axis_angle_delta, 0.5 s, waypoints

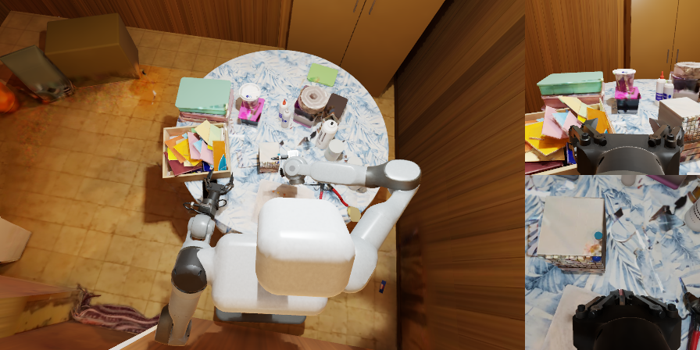R 450 -90 124, 30 2 -95, 14 -99 3, 8. L 415 211 203, 95 -16 -25, -17 -99 0, 89. Camera -13 34 1338, 34 0 -94, 4 -100 2

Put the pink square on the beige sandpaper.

right position: -8.5 -2.7 -9.1; rotation: 0.12 0.38 0.92 7.2; gripper: 0.0
